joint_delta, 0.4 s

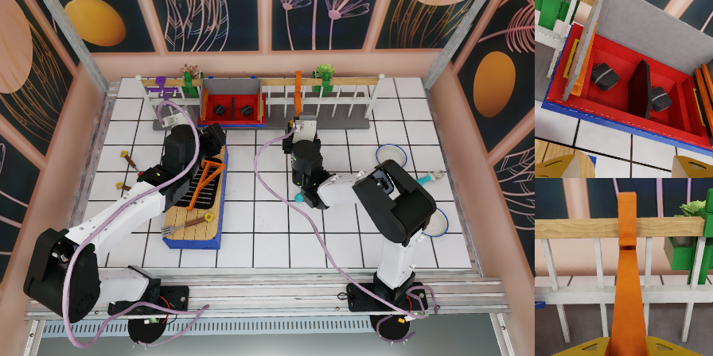R joints 37 107 47 55 38 3, 439 -96 166, 100 -1 -7, -1 -100 0, 16. L joints -28 74 47 4 -16 -37, 380 152 215, 91 -17 -38, 2 -89 46, 40. Camera -164 1 945, 48 0 -88, -1 -100 0

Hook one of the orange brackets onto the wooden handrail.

R500530488534500502484 L500500500500500500501
